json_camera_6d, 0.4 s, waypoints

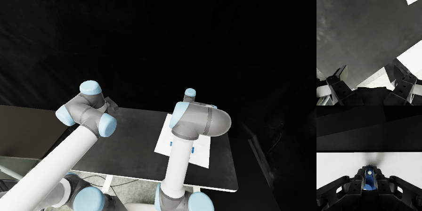R 222 109 1204, -2 70 71, 95 23 -20, 13. L -291 122 794, -3 68 73, 71 53 -47, 85. Camera 964, 3 -70 -71
{"right": {"position": [0.222, 0.109, 1.204], "rotation": [0.302, -0.672, 0.676, 0.953, 0.231, -0.196], "gripper": 0.013}, "left": {"position": [-0.291, 0.122, 0.794], "rotation": [0.702, -0.505, 0.502, 0.712, 0.526, -0.466], "gripper": 0.085}}

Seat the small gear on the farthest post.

{"right": {"position": [0.222, 0.100, 1.184], "rotation": [0.302, -0.672, 0.675, 0.953, 0.231, -0.196], "gripper": 0.025}, "left": {"position": [-0.291, 0.122, 0.794], "rotation": [0.702, -0.505, 0.503, 0.712, 0.526, -0.466], "gripper": 0.085}}
